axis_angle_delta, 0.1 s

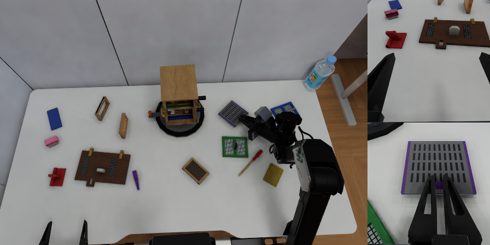R 476 -251 28, 68 64 -35, 68 -73 -2, 12. L 120 329 101, 99 2 -15, 1 -100 -4, 97. Camera 72 -12 879, 42 -1 -91, -5 -100 -1

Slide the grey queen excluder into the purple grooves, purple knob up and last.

right position: 0.0 -0.3 1.0; rotation: -0.05 -1.00 -0.07 1.3; gripper: 0.0
